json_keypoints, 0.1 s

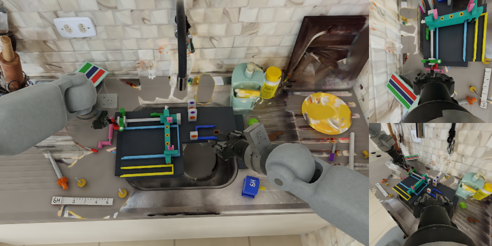R 496 -166 178, 59 42 -69, 57 -82 0, 35. L 608 180 105, 30 -2 -95, -96 -2 -30, 16. Camera 126 -62 952, 48 -2 -88, -4 -100 0
{"right": {"points": [425.3, -215.8, 261.3, 480.2, -143.5, 178.2, 511.5, -188.2, 177.9]}, "left": {"points": [572.0, 182.8, 219.7, 590.4, 180.0, 99.8, 624.7, 180.5, 110.4]}}

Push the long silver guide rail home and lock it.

{"right": {"points": [425.3, -215.9, 261.2, 480.2, -143.8, 178.0, 511.5, -188.3, 177.9]}, "left": {"points": [572.6, 175.4, 219.8, 598.3, 171.9, 102.2, 617.4, 172.2, 108.0]}}
